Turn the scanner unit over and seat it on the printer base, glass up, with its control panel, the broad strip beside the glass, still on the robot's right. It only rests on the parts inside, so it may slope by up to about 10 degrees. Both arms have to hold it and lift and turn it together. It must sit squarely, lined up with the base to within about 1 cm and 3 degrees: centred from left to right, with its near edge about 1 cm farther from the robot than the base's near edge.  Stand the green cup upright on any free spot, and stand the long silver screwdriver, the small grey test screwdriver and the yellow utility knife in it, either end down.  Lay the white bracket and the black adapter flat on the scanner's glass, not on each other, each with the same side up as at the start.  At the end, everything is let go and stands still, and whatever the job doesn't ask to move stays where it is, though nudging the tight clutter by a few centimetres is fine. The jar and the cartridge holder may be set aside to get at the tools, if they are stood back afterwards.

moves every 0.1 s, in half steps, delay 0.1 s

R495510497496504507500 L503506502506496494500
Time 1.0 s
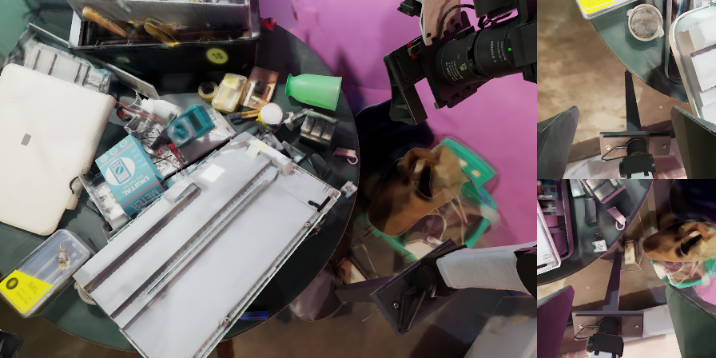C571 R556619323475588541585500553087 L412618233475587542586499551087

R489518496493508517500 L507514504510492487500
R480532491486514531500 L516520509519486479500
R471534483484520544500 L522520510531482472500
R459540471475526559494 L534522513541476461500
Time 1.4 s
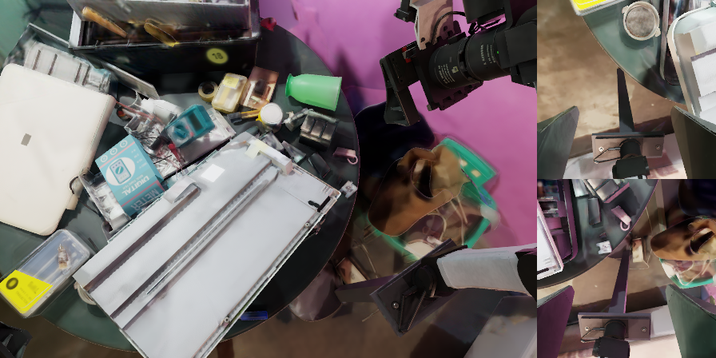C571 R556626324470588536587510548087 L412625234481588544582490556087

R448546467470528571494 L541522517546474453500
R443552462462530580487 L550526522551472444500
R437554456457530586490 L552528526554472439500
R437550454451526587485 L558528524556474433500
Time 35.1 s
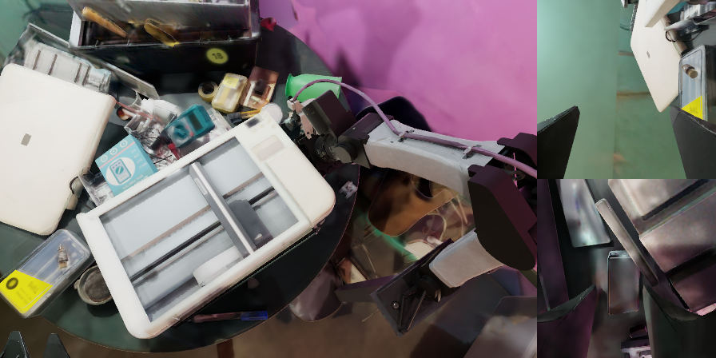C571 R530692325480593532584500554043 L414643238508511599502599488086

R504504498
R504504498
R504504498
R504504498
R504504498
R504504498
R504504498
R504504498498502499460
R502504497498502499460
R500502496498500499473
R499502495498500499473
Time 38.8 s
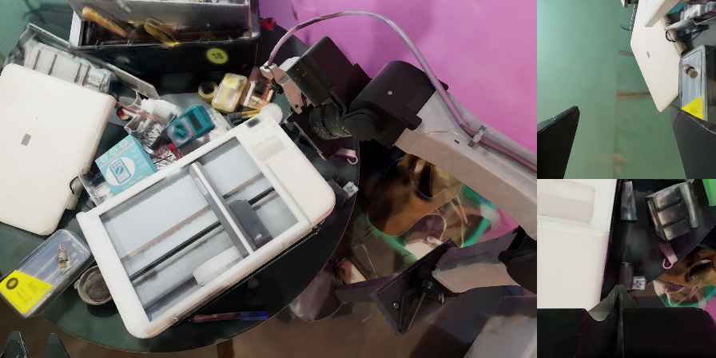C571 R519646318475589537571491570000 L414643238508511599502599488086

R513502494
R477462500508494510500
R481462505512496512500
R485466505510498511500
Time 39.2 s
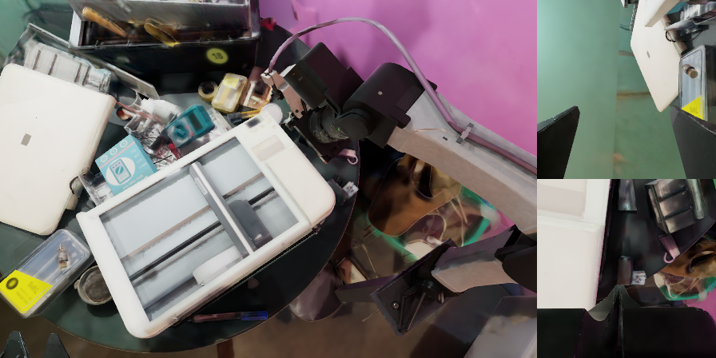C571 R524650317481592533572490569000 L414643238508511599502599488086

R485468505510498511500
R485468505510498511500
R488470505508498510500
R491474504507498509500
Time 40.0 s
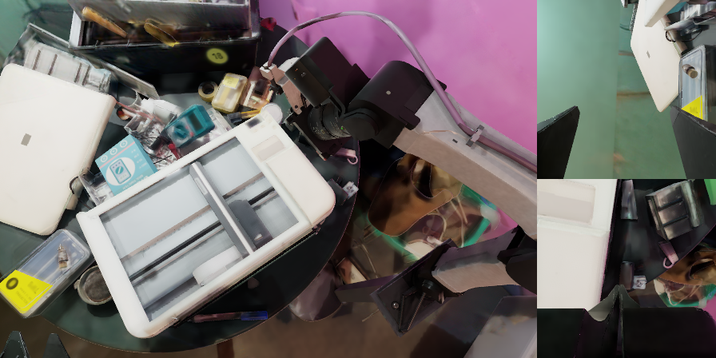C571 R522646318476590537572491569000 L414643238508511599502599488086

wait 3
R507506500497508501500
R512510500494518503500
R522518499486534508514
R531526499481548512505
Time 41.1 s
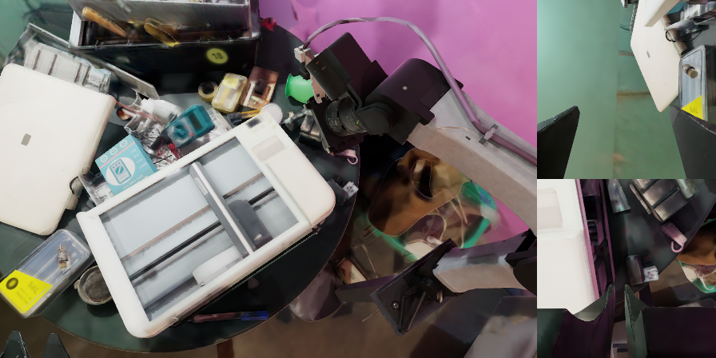C571 R529650319481592535593505537015 L414643238508511599502599488086

R533554482462592526524
R531554479459594527516
R524556475459594527525
R521556473458594524517
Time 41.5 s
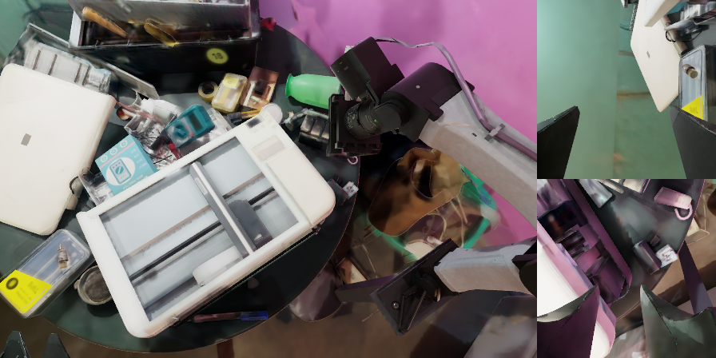C571 R536657318484595528598519490045 L414643238508511599502599488086

R512558468460590521527
R508560467461588519518
R502566464468582511516
R501572463473576503507
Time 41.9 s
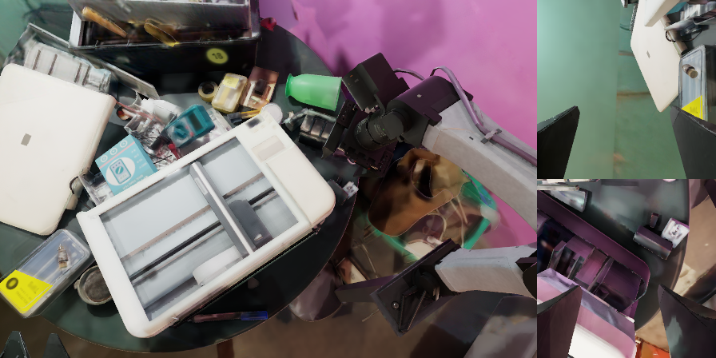C571 R537667314486597518580521444076 L414643238508511599502599488086

R501568470485558494500
R502564476497542485500
R510548487500526484500
R517534491498518487500
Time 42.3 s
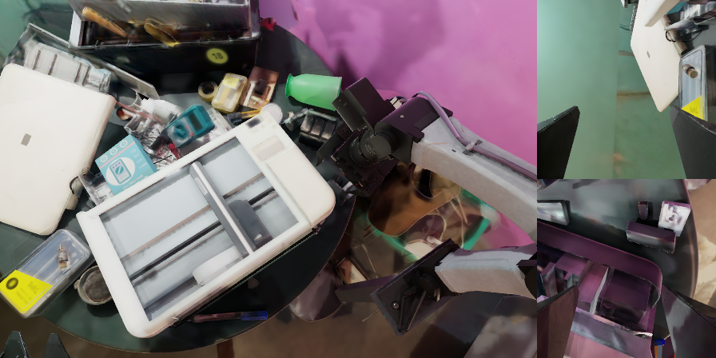C571 R535673311491598518570519431078 L414643238508511599502599488086

R518524497497512489500
R516524493496508491500
R515524490495506493500
R513524489493504491500
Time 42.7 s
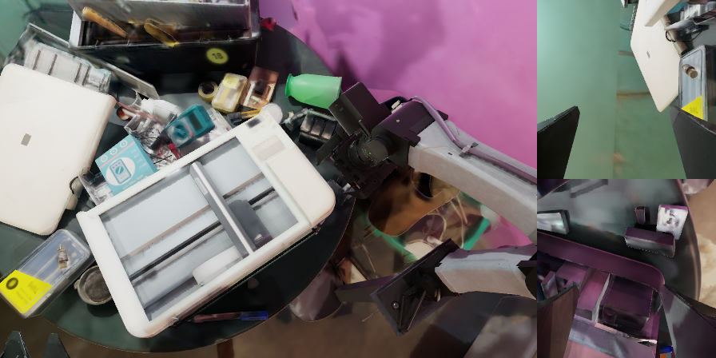C571 R536674311494598520567519428078 L414643238508511599502599488086

R512520491494502494500
R507514495496502495500
R506512494
R504508498
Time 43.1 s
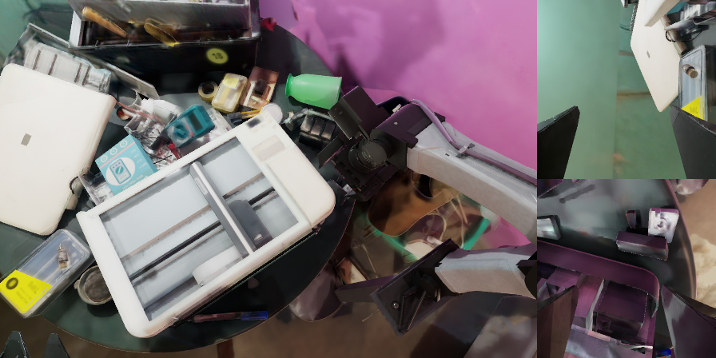C571 R538676311496598518567516427078 L414643238508511599502599488086

R502504497
hold
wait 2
R505520499495500497500
R509540496491500492500
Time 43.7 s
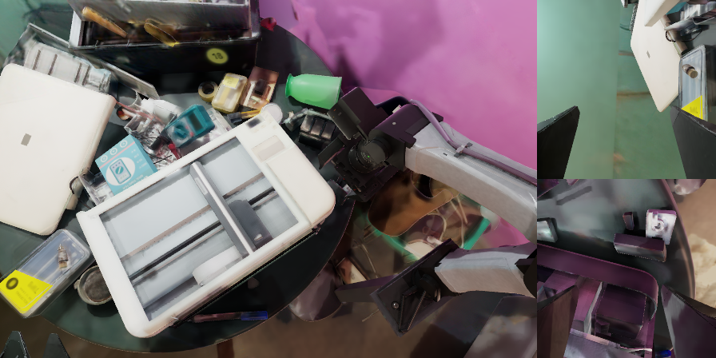C571 R538677310497598517567515427078 L414643238508511599502599488086

R512552495485500489500
R512550500485500489500
R507542504489502491500
R504538505488500493500
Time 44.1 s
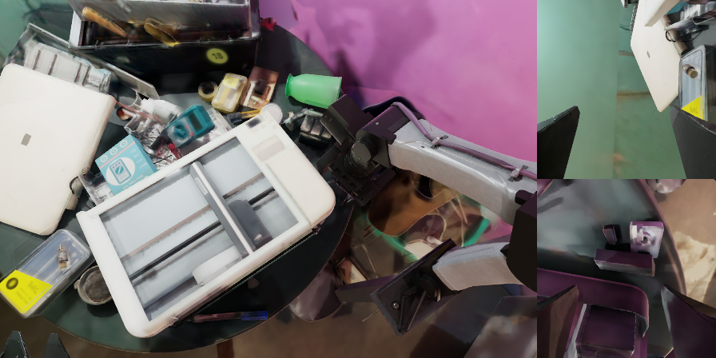C571 R540687308505600507567501426078 L414643238508511599502599488086

R506530506490500494500
R504524509493500496500
R500516512497500498500
R499514513497500498500
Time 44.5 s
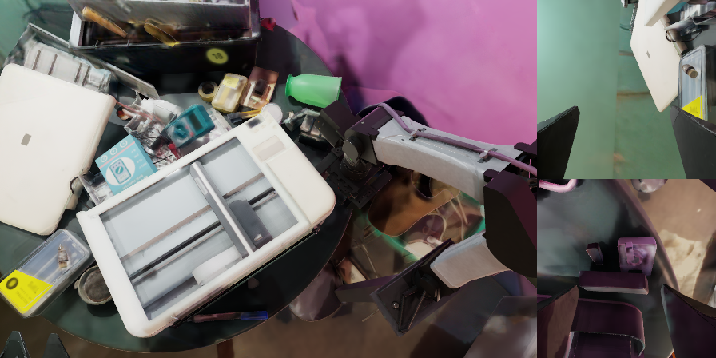C571 R541692307510599500567493426078 L414643238508511599502599488086

R496506514
R494498518
R493494519
R493494519
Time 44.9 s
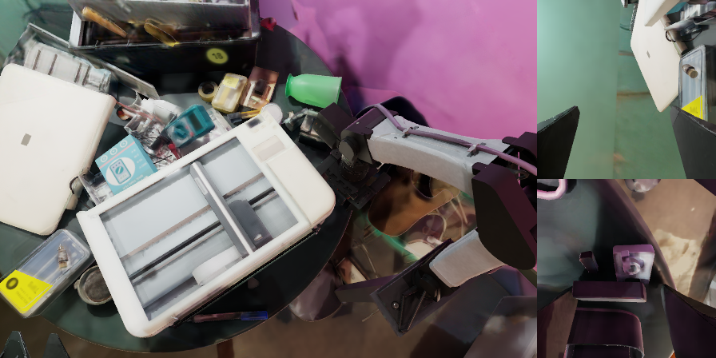C571 R541693306511599499567492426078 L414643238508511599502599488086

R493494519
R494494518
R495494513
R495494509
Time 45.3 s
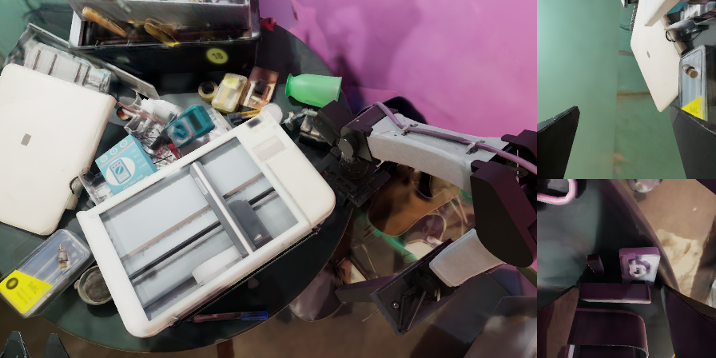C571 R541693308511599500566493426078 L414643238508511599502599488086

R498496503
hold
hold
hold
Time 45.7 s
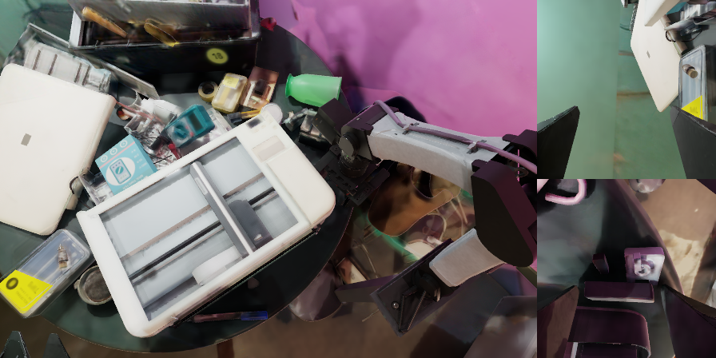C571 R541693309510599500567493426078 L414643238508511599502599488086

hold
R500498500502500501460
R499498502502500501460
R500498500500500500460
R501498498500500500460
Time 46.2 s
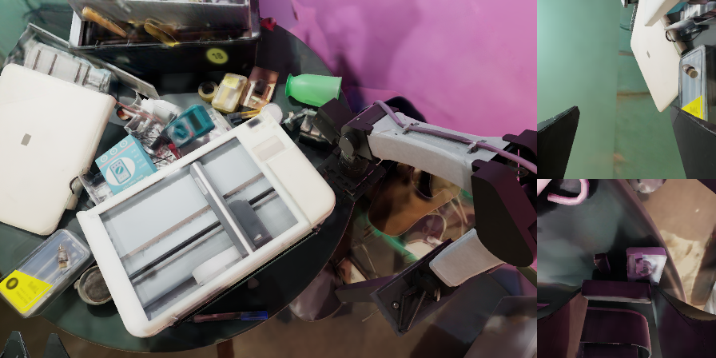C571 R541693309510600500567494426059 L414643238508511599502599488086

R500498500500500500460
R501498498500500500460
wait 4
R500480500506500506490
R499462502515500511490
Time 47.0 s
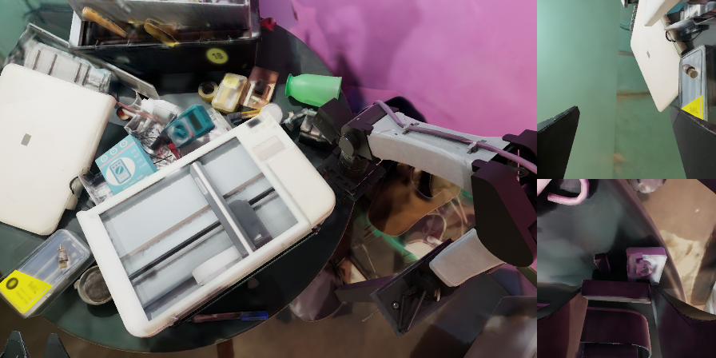C571 R540692309510600501567494426059 L414643238508511599502599488086

R500438500522500518490
R504432493524500519490
R506418494517502515490
R505406496510502511490
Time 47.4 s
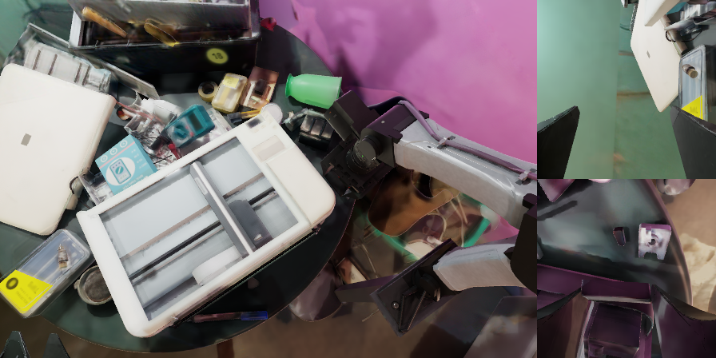C571 R540679310498599516567513427059 L414643238508511599502599488086

R490386513505504512490
R470362536507506520490
R444360537503504530490
R423370529498500536490
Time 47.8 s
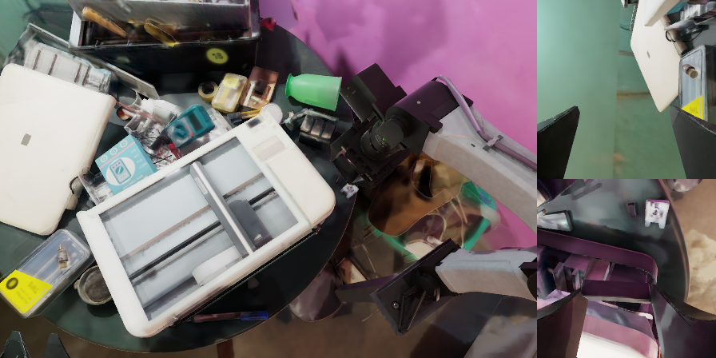C571 R537654314491597520563522426059 L414643238508511599502599488086

R388402509488490537490
R363428492479482536490
R344456469472476532490
R334472451470472531490
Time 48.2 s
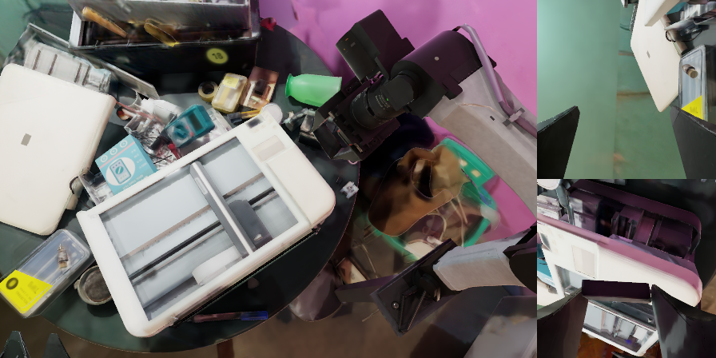C571 R521641316476596516566528430059 L414643238508511599502599488086

R335490438463474527490
R339502431459478522490
R358524433446490513490
R377540437438500503490
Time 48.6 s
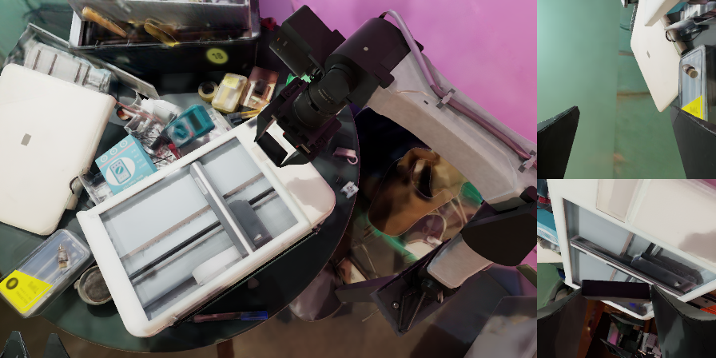C571 R496640308465594497572525436059 L414643238508511599502599488086

R415552455439510494490
R442556468445516491490
R465556477458514489490
R476558481468510488490
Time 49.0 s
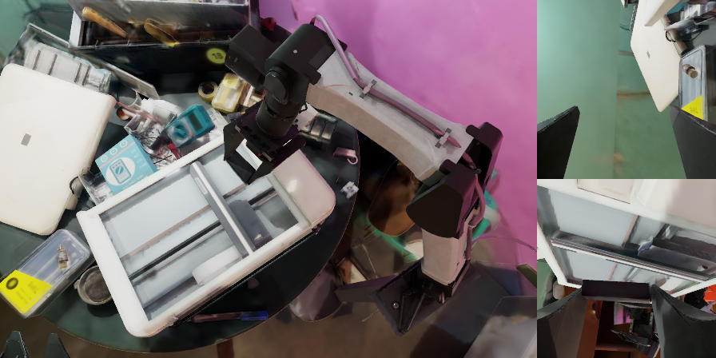C571 R487650304470592475569503428059 L414643238508511599502599488086

R481552484474506489490
R486546485478504490490
R488530486482502494490
R486518487488502497490
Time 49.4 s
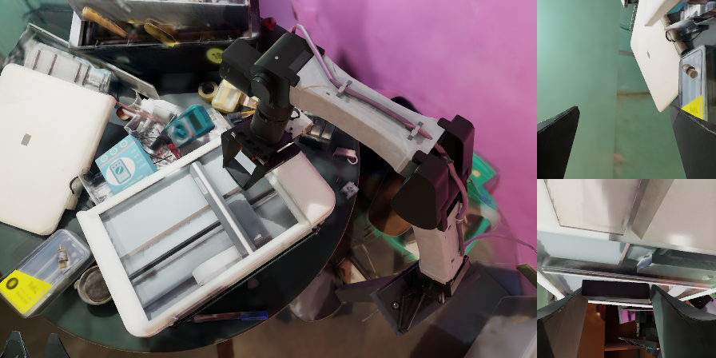C571 R487656304474592470569495427059 L414643238508511599502599488086

R486510487489502498490
R486510487489502498490
R486512487489502498490
R488514486489502498490
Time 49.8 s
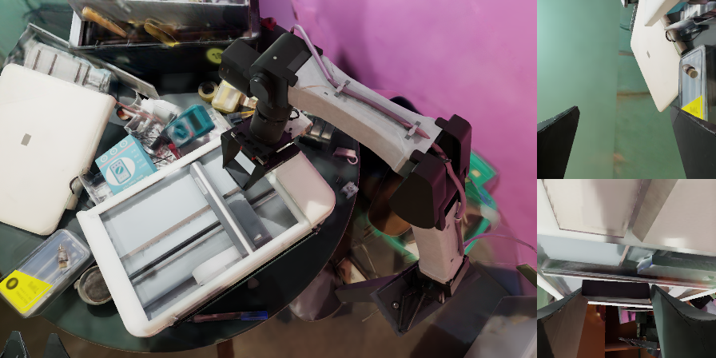C571 R486656304474592469568495427059 L414643238508511599502599488086

R489512487489502498490
R493506489493500500490
R497502494
hold
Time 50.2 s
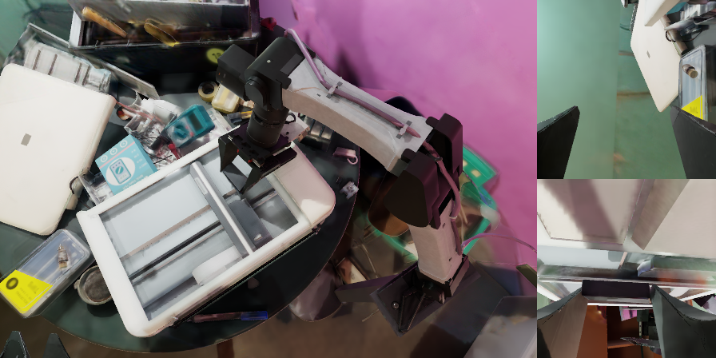C571 R485657303474590466568492427059 L414643238508511599502599488086

hold
hold
hold
R500502500500500500516
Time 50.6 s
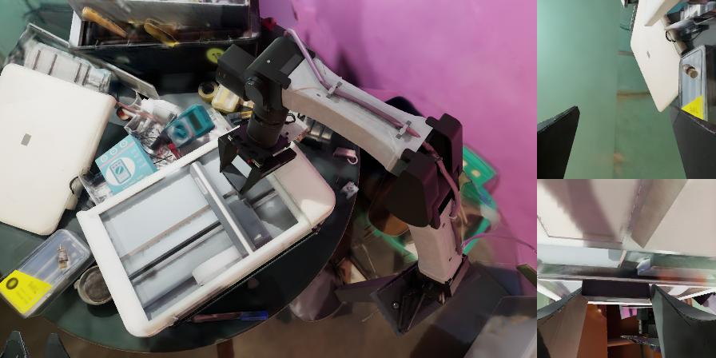C571 R485657302474590465568492427059 L414643238508511599502599488086

R500502500500500500516
R500502500500500500514
hold
hold
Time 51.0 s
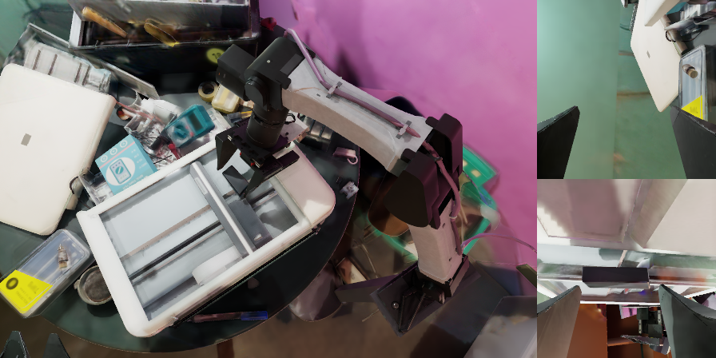C571 R485657302474590465568492427073 L414643238508511599502599488086

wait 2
R503476502504500505500
R506450506510502511500
R507428511521500519500
R512406514530498527500
R554404522546498525494
R594422530554496515494
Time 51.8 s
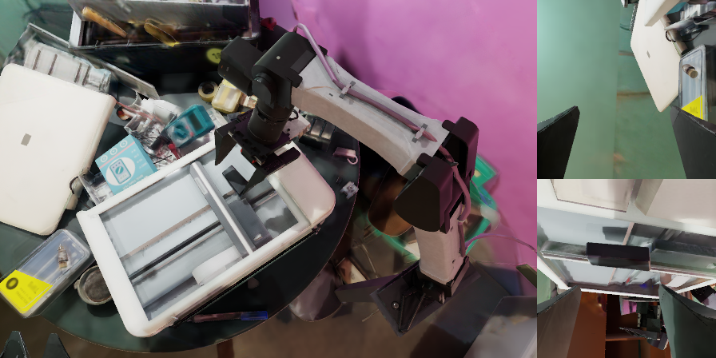C571 R487646302464590476568508428070 L414643238508511599502599488086

R633454538554498499488
R652478550554502487491
R660506547550504478487
R661522541548504473492
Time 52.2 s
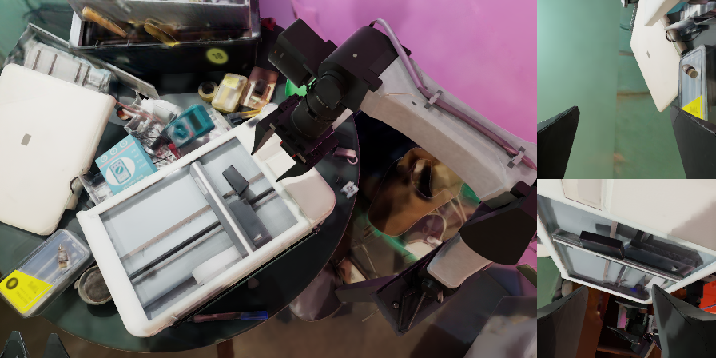C571 R506643306466594494567520429057 L414643238508511599502599488086

R656540534544504468488
R653554527541504466492
R638576521536504463492
R630592516531506463500
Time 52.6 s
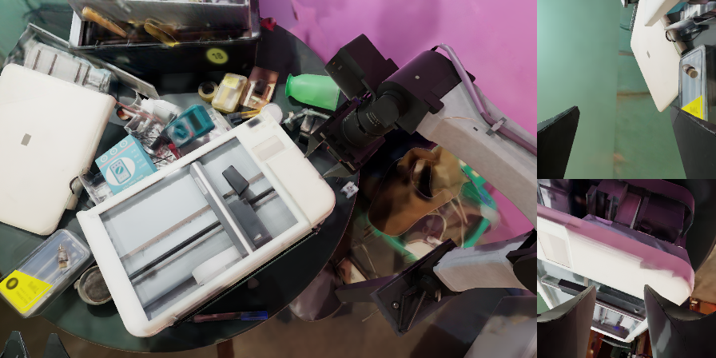C571 R528652309479597511567522429044 L414643238508511599502599488086

R612606510526506464500
R600614508523506465500
R579598507520506470500
R566580506517506475500
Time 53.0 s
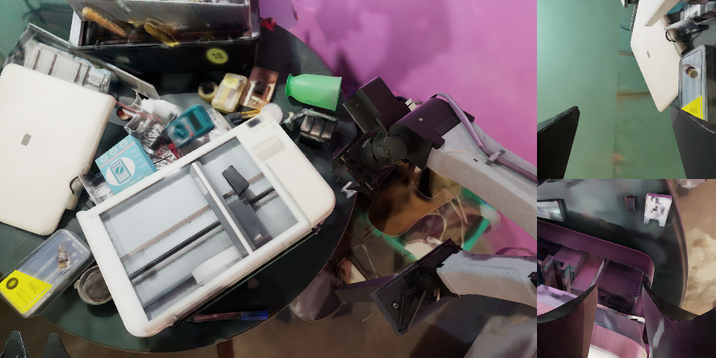C571 R542672308494598519568518429042 L414643238508511599502599488086

R547540511515504483500
R534512513513504489500
R522496518513502494500
R520494517512502495500
